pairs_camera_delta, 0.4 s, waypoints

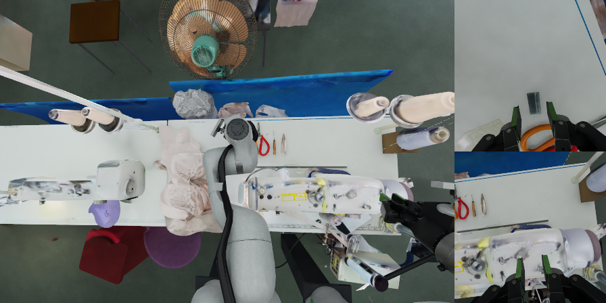R 440 128 497, 8 -28 96, 100 -1 -9, 28. L 63 -41 885, 9 7 99, 41 -91 3, 40. Camera 912, -9 -6 -99

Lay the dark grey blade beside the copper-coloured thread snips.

R: position x=+0 y=+0 z=+0 grip=+1 | L: position x=+2 y=+0 z=+19 rotation rx=+0.3 ry=+0.1 rz=+0.0
